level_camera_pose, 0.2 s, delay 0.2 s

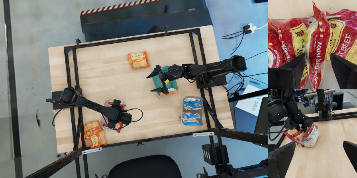R 99 1196 208, -88 37 -29, -24 18 95, 79. L -124 1360 39, -4 100 2, -21 1 -98, 40. Camera 1448, 0 99 15, 100 0 0
R525799302412537471476518595079 L469840260496600502479501402040

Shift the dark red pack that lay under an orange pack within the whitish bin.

R525799302412537471476518595080 L469842260496600503479502402040
